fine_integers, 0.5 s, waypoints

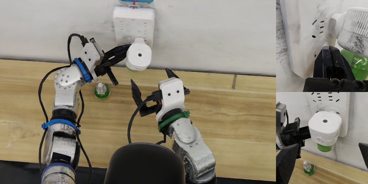R 318 21 251, 81 52 -26, 49 -85 -17, 81. L 400 82 213, 62 -79 0, -79 -62 0, 0. Camera 15 7 1175, 28 4 -96, 14 -99 0
31825,2106,25097,-21531,-4264,-15607,8140,40000,8172,21255,16805,-8152,16739,0

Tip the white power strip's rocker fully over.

31827,2104,25078,-21546,-4265,-15592,8140,41162,7667,21030,16853,-8181,16661,0
